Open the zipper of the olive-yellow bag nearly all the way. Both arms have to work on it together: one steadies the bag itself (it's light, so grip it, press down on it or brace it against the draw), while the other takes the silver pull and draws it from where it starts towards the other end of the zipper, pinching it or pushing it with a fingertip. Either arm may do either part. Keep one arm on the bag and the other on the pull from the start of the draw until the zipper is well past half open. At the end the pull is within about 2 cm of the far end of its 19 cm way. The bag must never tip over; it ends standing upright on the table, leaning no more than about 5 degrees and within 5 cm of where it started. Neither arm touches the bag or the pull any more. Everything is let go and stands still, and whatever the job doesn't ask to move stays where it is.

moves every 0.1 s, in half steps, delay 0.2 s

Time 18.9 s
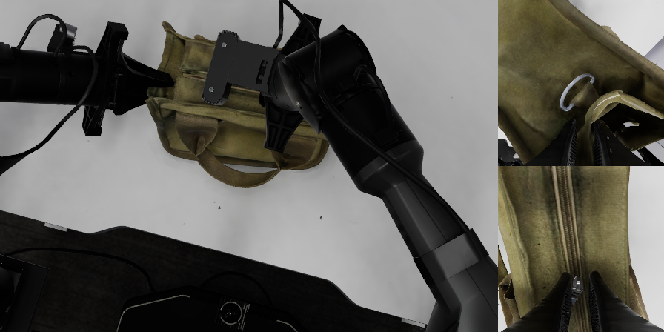C578 R514667306487595528528476593011 L481674309584554512535431564012

R498506501
R498504501
R498506501
R498504501
R498504501
R498504501
R498504501
hold
R497506497
R496508495
R498508494
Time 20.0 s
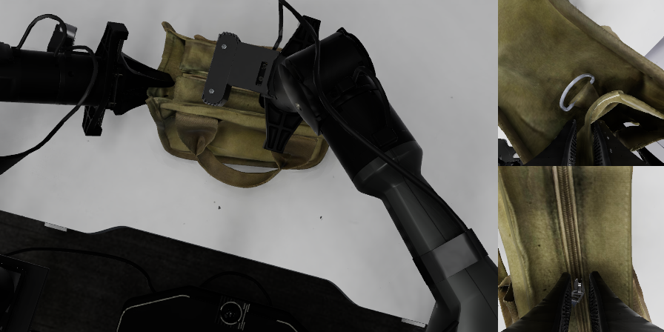C578 R514668306487595528528476593011 L481674309584554512535431564012

R499506496
R501506498
R501504498
R501504498
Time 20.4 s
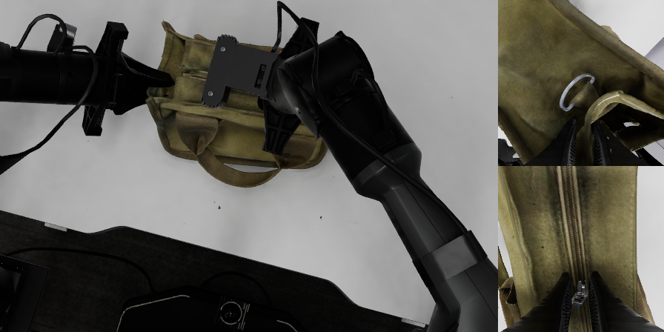C578 R514668306487595529528476593011 L481674309584554512535432564012

R501504498
R501504498
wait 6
R500500500500500500494
R500500500500502500494
hold
hold
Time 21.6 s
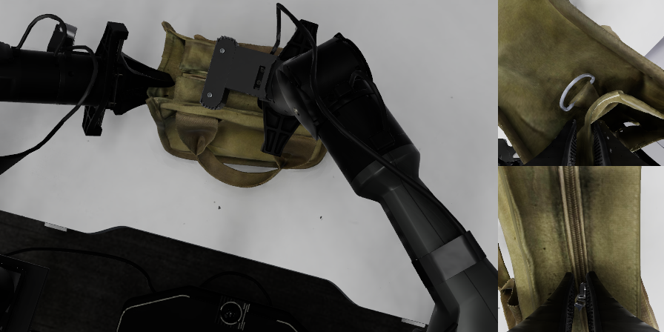C578 R513669305487595529528476593005 L481674309584554511535431564012

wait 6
R502490499
R504484499
R502484499
R500488500
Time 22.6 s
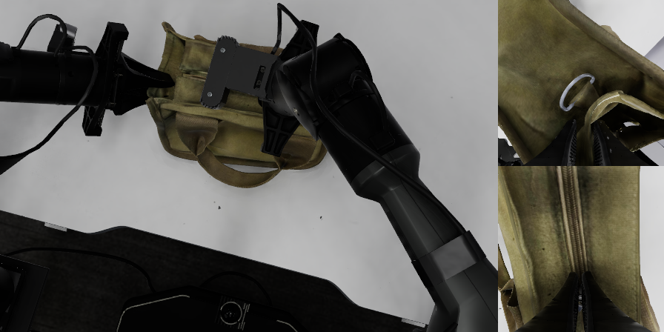C578 R514669305487595528529476593002 L481674309584553511535431564012

R499490502
R499490502
R499490502
R499490502
R499492502
R498494501
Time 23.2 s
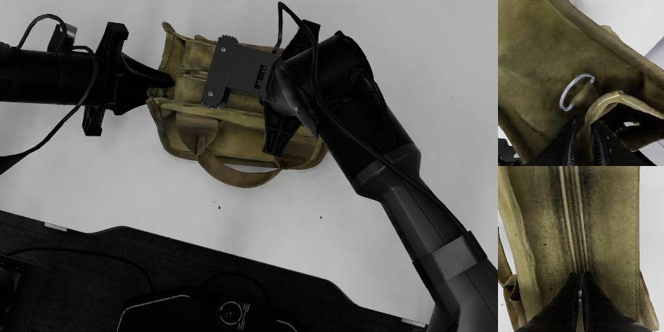C578 R514668305488595527529477593002 L481674309584553511535431564012

R500494500
R500496500
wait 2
R500502500500498500511
R499506498500498500511
R499512498500500500506
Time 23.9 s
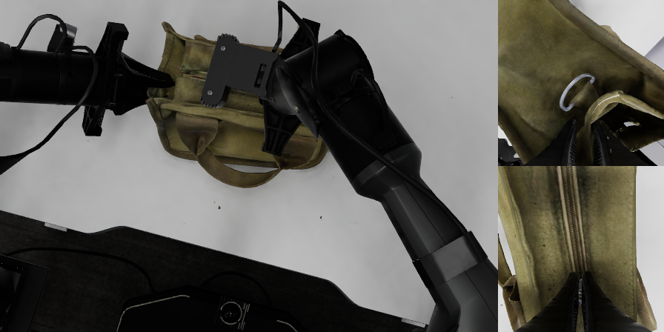C578 R514667305487595528529477593004 L481674309584553511535431564012

R499516498
R500512500
R499508502
R499506502
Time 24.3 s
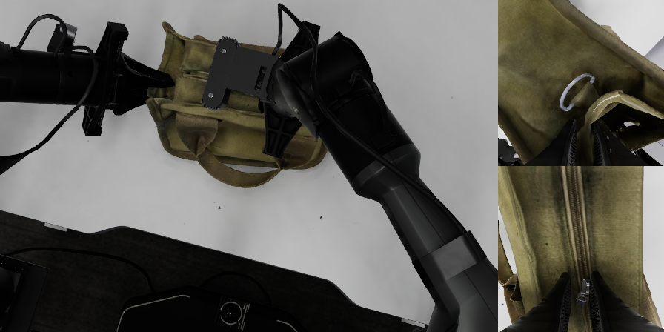C578 R514668305488595527528477593012 L481674309584554511535431564012

R498506501
R498506501
R499506502
R499506502
R498506501
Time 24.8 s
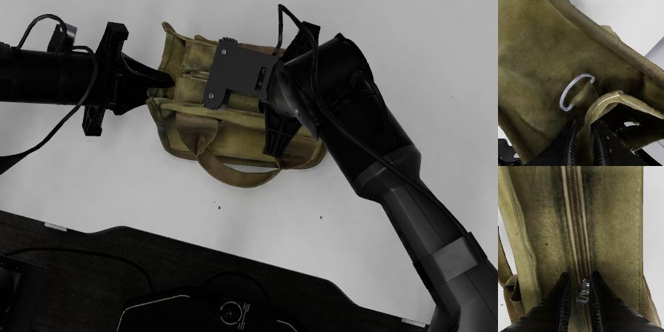C578 R514668305488595528528477593012 L481674309584554511535431564012

R498504507
R499502513
R499502511
R498500507
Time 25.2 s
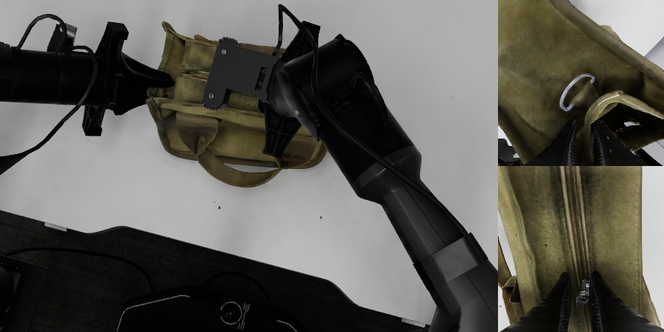C578 R514669305487595528528476593012 L481674309584554511535431564012

R499502504
R499502504
R499502504
hold
hold
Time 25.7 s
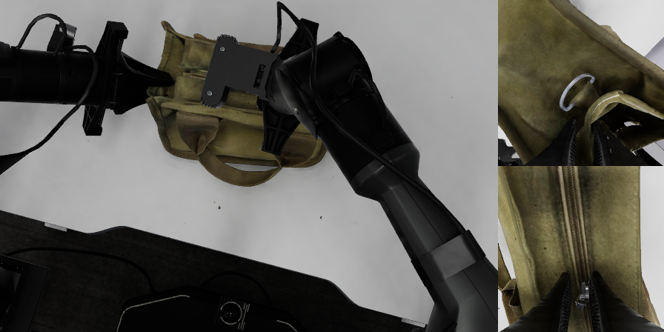C578 R514668306487595529529476593012 L481674309584553512534432564012

hold
hold
hold
hold
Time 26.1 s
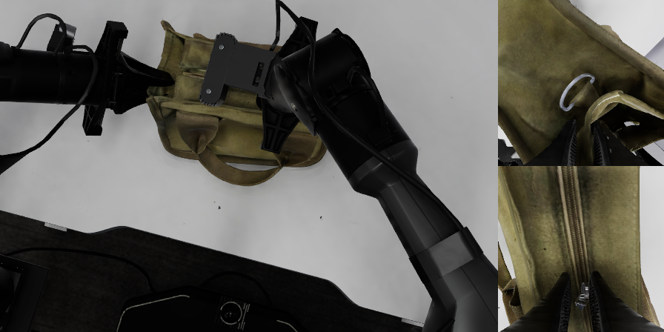C578 R513668306487595528528476593012 L481674309584553512534432565012

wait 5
R502492501
R504484501
R502486501
R502488501
R502492499
R501494498
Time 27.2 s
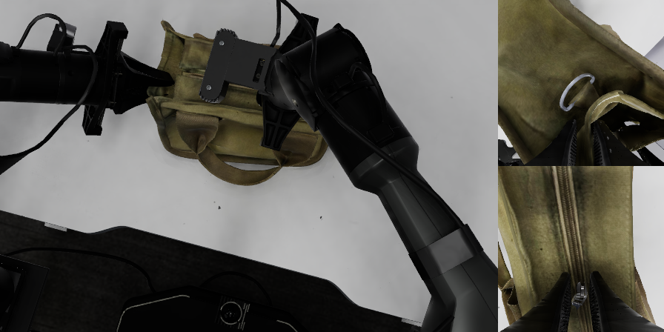C578 R513668307487595528529477593012 L481674309584553512535431564012

R501492498
R501492498
R501494498
R501496498
R501496498
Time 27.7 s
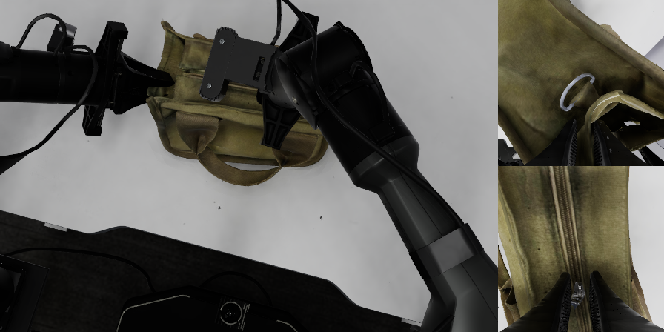C578 R514667307487595528529477593012 L481674309584553512535431564012

R501496498
R501496498
R501496498
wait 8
R500506500
R498510501
R498514501
R498516501
R497514503
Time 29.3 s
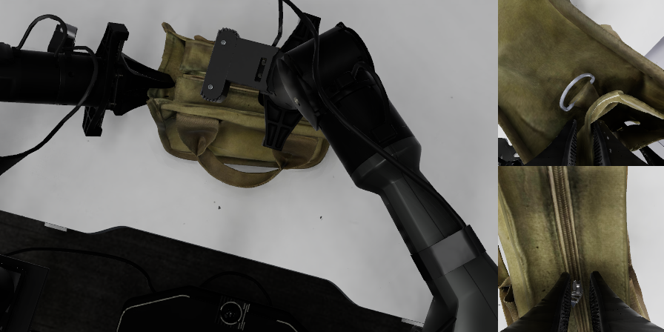C578 R514667306488595527529477593012 L481674309584553511535431564012

R497512503
R497512503
R497512503
R497512503
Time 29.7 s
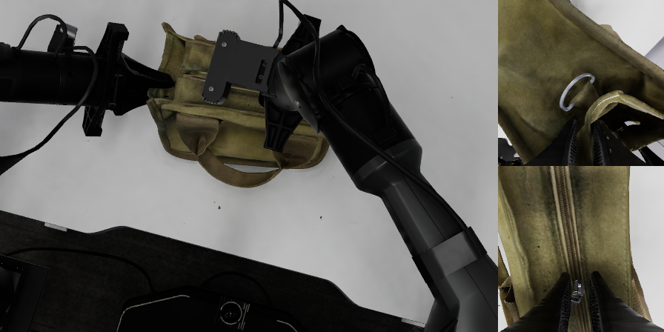C578 R514667306487595528529477593012 L481674309584553511535432564012

R497512503
R497510503
R499510502
R498508501
R498508501
R500506500
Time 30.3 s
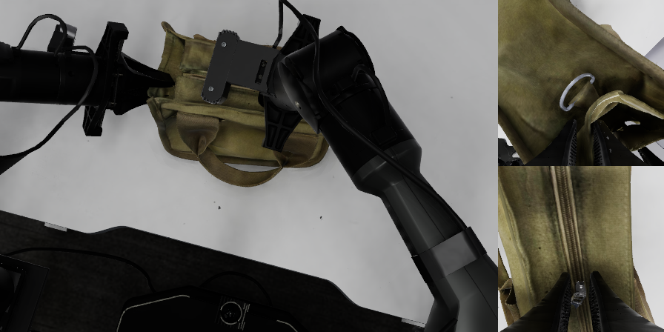C578 R514668307487595528529476593012 L481674309584553511535432564012

R500506500
R500506500500498500493
R500506500500498500493
R500504500
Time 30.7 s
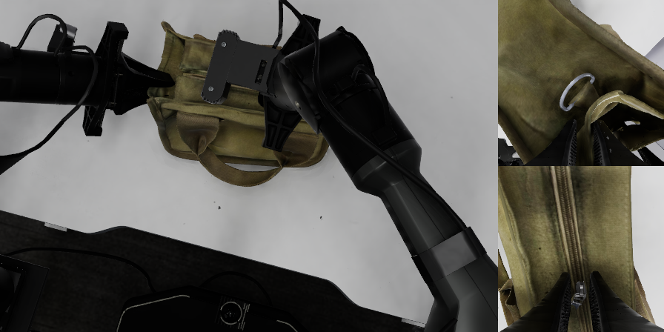C578 R514668307487595529529476593010 L481674309584553512535432564012

hold
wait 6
R500496500
R500492500500498500500
R502494499
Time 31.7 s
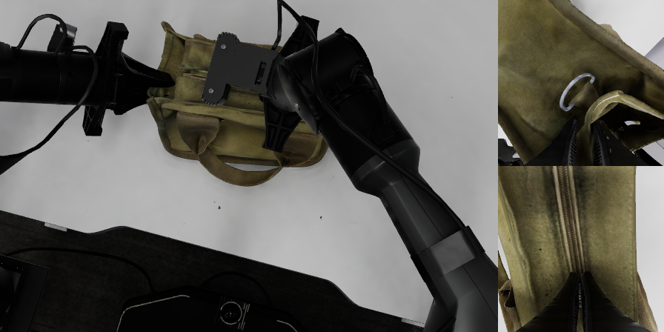C578 R514669307487595529528476593001 L481674309584553512535432564012

R506494498
R510496499
R514496498
R520498498
R524500497
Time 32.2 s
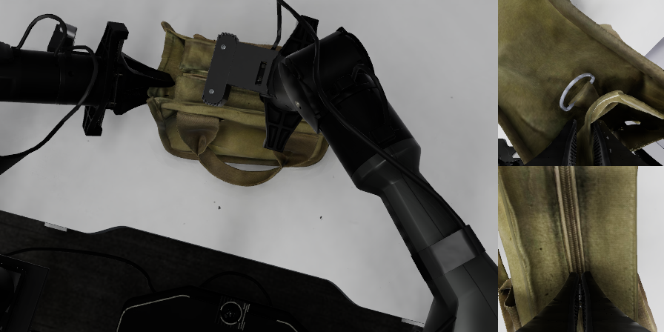C578 R514669307486595528526476593001 L481674309584553512535432564012

R526500497
R529500498
R531500498
R529500498
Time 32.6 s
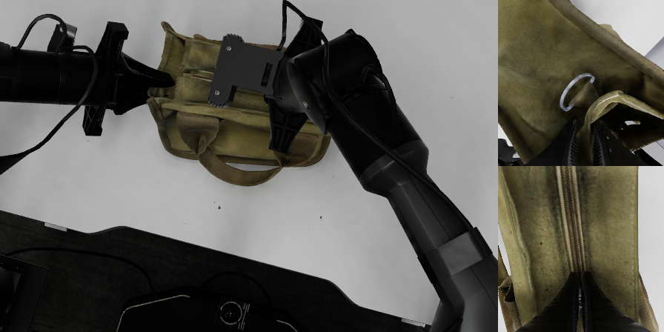C578 R515669306485595528526477594001 L481674309584553512535431564012

R525500499
R521500500
R518500499
R516498499
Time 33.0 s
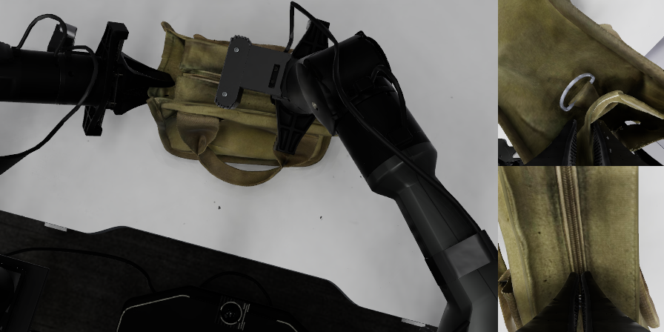C578 R517669306485595528526477594001 L481674309584553512535431564012

R515498500
R511498501
R506498500
R504498501
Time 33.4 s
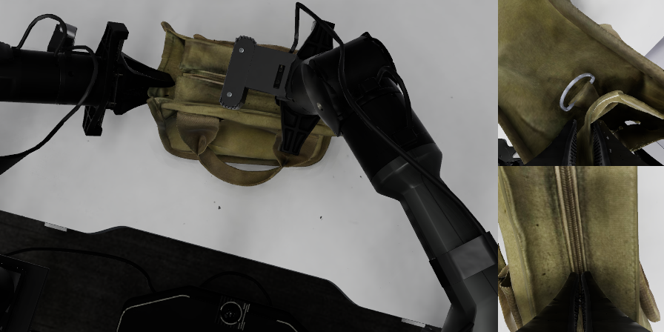C578 R518669306485595528527477593001 L481674309584553512535431564012

hold
hold
hold
hold
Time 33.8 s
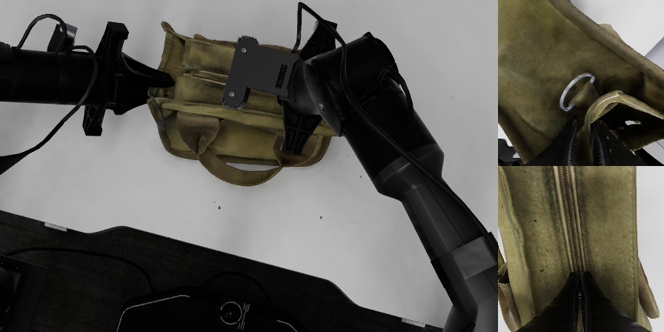C578 R519669306486595528527476593001 L481674309584553512535431564012

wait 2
R508500498
R516502498
R524504497
R524504497
R522502496
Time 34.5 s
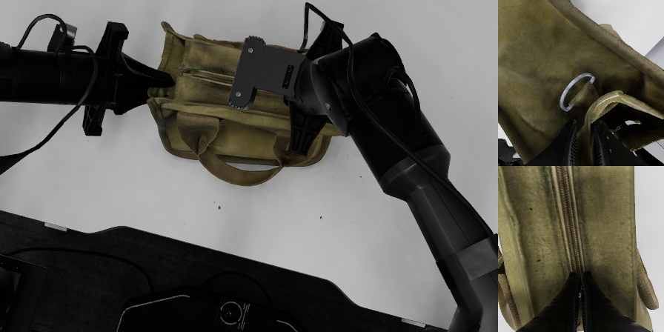C578 R521670306487595528527477593001 L481674309584553512535431564012

R518502497
R512500499
R510500499
R508500500
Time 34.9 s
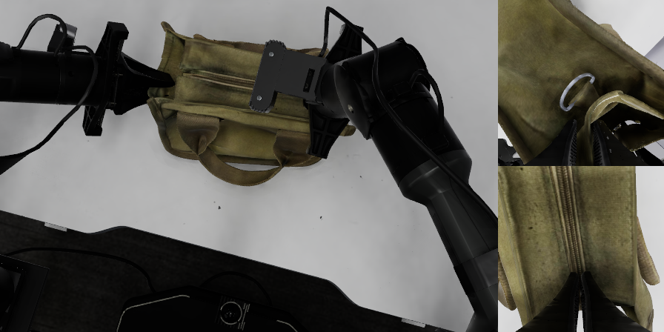C578 R526670305488595528527476593001 L481674309584553512535431564012

R506500498
R506500498
R506500498
R504500499
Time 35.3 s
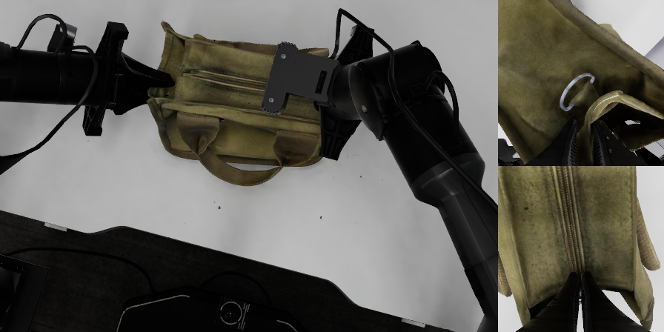C578 R529671305487595528527476593001 L481674309584553511535432564012

hold
hold
hold
hold
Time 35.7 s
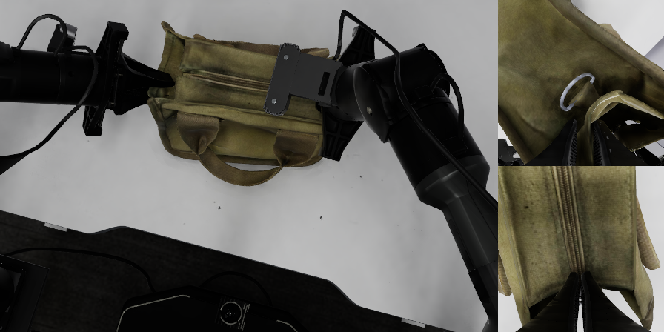C578 R529671305486595528527476593001 L481674309584553511535432564012

hold
hold
hold
R507492496499504513514
R510486491498506523514
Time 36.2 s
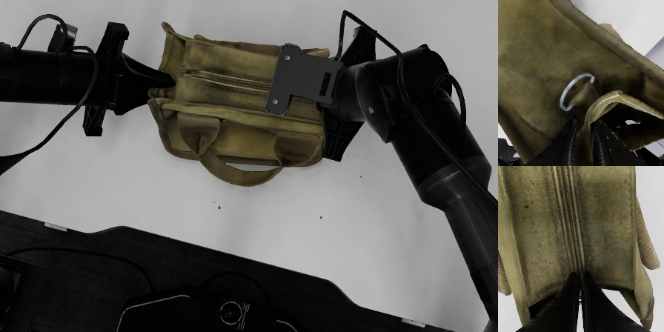C578 R529671304486595528527476593001 L481674309584553511535432564012

R517490485498506536508
R508490483500506546500
R498492486505506553500
R495494491506506552500
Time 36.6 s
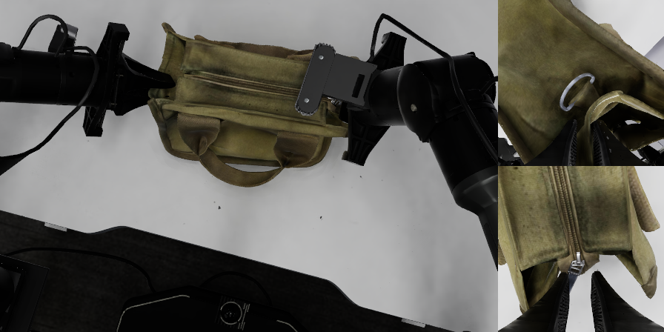C578 R536671302478594526534482593015 L481674309584553511535432564012

R487492497507502540500
R482492503507502533500
R481494505507502531500
R483498505506504529500
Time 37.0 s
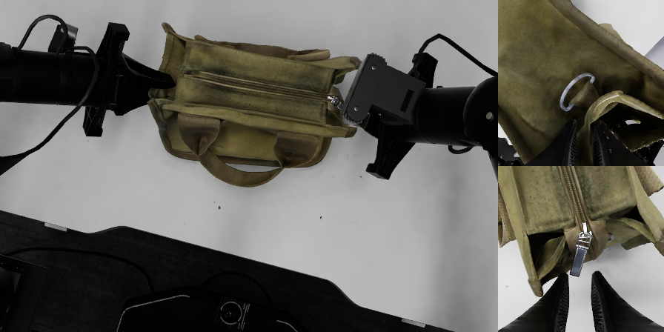C578 R539673299457586527541492591015 L481674309584553511535432564012

R481498507505502526500
R478498510505502526500
R472502512503502526500
R470506513501502527500
